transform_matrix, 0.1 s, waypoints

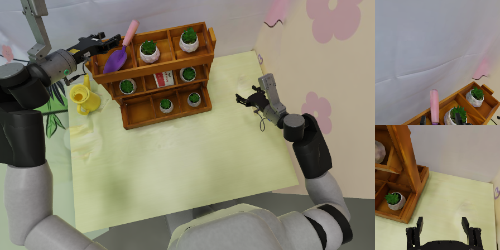R 458 -303 186, 81 13 -58, 16 -99 0, 70. L 639 125 473, 58 -70 -41, -66 -70 27, 56. Camera 182 39 993, 26 -9 -96, -31 -95 0
right matrix: 0.570 0.160 0.806 0.458 0.088 -0.987 0.133 -0.303 0.817 -0.005 -0.577 0.186; gripper: 0.070
left matrix: 0.479 -0.656 0.583 0.639 -0.107 -0.703 -0.703 0.125 0.871 0.274 -0.407 0.473; gripper: 0.056

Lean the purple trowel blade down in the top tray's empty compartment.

right matrix: 0.570 0.160 0.806 0.458 0.088 -0.987 0.134 -0.303 0.817 -0.005 -0.577 0.186
left matrix: 0.482 -0.647 0.591 0.635 -0.114 -0.715 -0.690 0.135 0.869 0.265 -0.418 0.475
